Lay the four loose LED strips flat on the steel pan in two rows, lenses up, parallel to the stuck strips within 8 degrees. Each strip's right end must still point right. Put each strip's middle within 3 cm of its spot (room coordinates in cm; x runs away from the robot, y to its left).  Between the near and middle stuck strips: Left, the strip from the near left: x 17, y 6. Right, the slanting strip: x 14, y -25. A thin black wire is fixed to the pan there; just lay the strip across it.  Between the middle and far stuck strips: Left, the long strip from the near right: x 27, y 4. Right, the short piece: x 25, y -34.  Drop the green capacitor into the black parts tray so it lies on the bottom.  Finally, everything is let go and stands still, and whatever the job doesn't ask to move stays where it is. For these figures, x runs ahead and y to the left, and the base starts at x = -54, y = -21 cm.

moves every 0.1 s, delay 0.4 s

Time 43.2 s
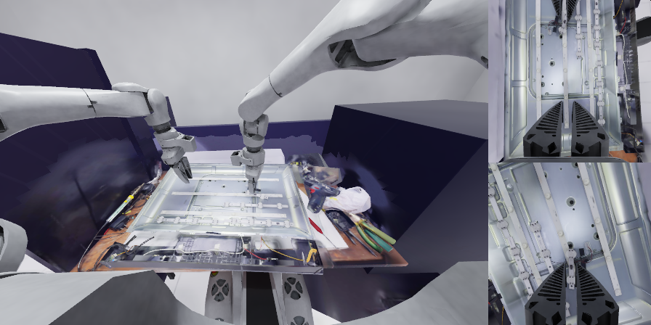C530 R507616382501599517537484591023e559490325 L432598383508599509491510401024e394495298 E500530

hold
R500504501
R501507502
R501508502
R501509503
R500508503
R501508503501499500500
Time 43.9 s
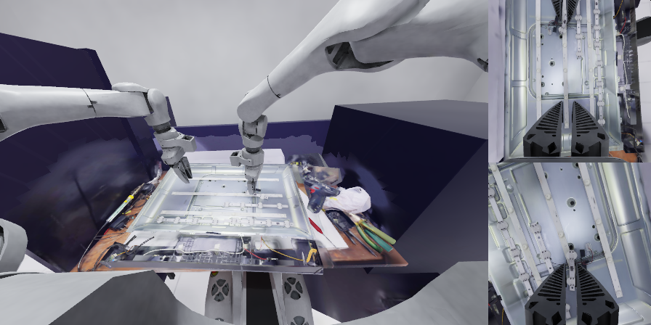C530 R506617381501599517537484591023e558491325 L432598383508599509491510401024e394495298 E500530

R501507503
R501507501
R501505502
R501503502
R501502502
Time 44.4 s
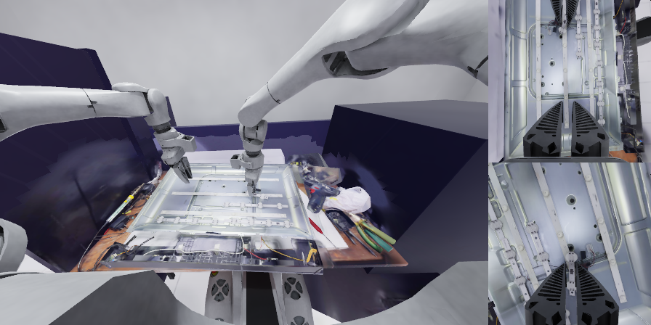C530 R506621382500599517537484591023e558493326 L432598383508599509491510401024e394495298 E500530

R501502502
R501502502
R501501502
R501501502
R501501502
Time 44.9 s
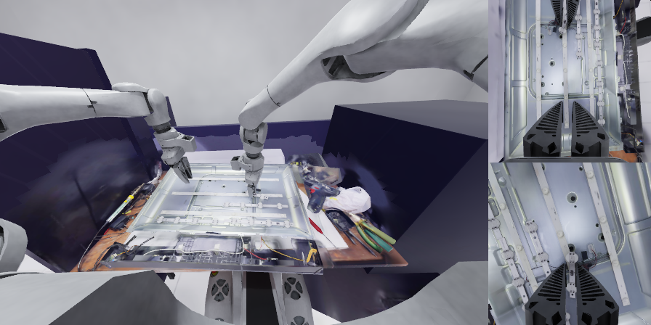C530 R506623382500599517537484592023e558495326 L432598383508599509491510401024e394495298 E500530

R501501502
R501501502
R501502502
R500500500
hold
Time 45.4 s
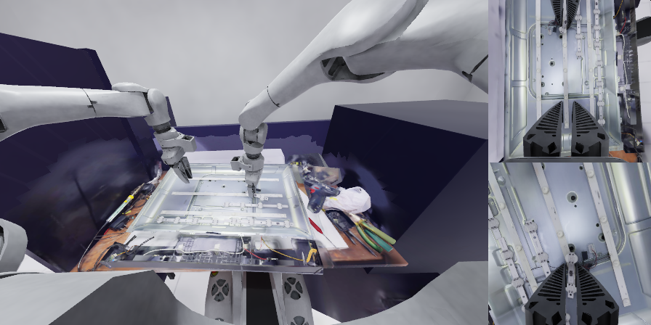C530 R506623382500599517537484592023e558495326 L432598383508599509491510401024e394495298 E500530

R500499500
R500498500
R500498499
hold
R499500500
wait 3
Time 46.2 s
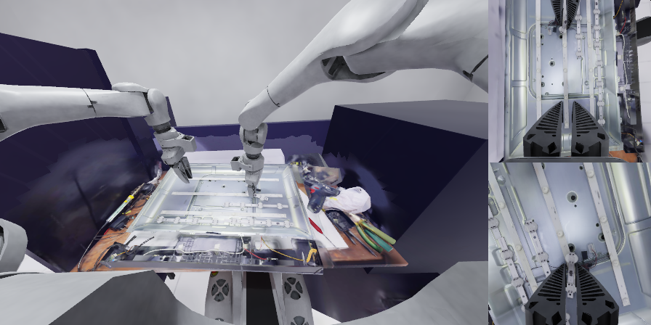C529 R508618379500598517536484592023e560490323 L434593378508599509492510401024e396491293 E500530

hold
hold
R500501500
R500501500
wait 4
R500501500499500500495
R500501500500500500495
R500501500500500500493
R500500499500500500493
R500500499500500500495
R500501499500500500495
R500501499500500500507
hold
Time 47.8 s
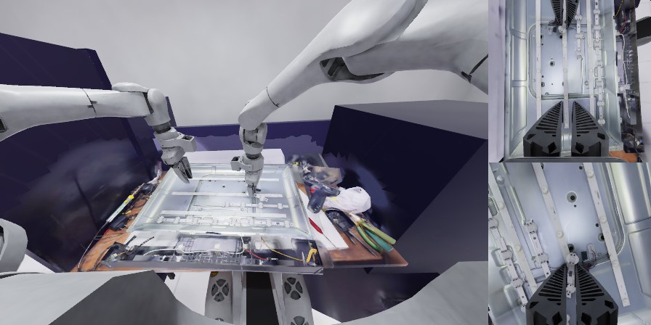C529 R508618379500598517536484592019e560490323 L434593379508599509492510401024e396491293 E500530

hold
hold
R500494498
R500487497
R500476495500500500507
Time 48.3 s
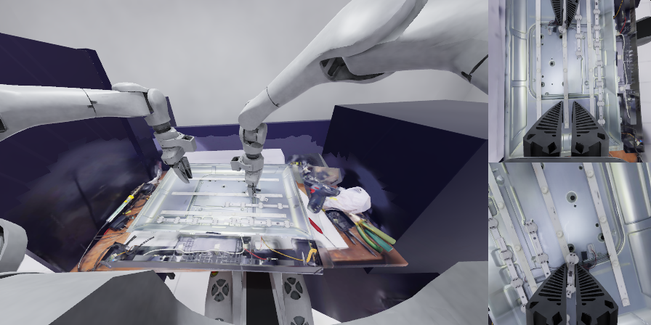C529 R508618379500598517536484592019e560490323 L434593379508599509492510401024e396491293 E500530

R501469495500500500507
R501478497
R500500500500500500507
R500500500
R500497500500500500507
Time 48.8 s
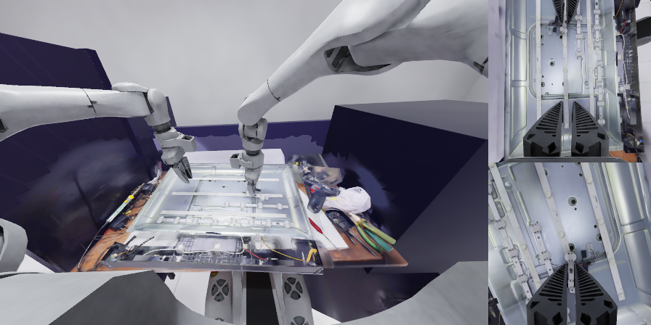C529 R508613378500598517536484592014e561487322 L434593379508599509492510401024e396491293 E500530

R501496502
R501498501501500500507
hold
R500499500500500500507
hold
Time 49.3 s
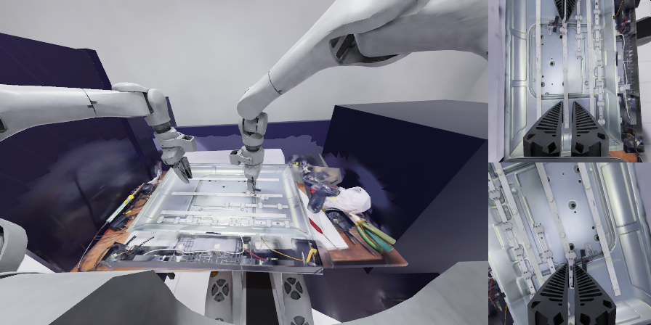C529 R508609377500598517536484592009e561484321 L434593379508599509492510401024e396491293 E500530

R500498500500500500507
R500499500
R500499500500500500507
hold
R500499500500500500507
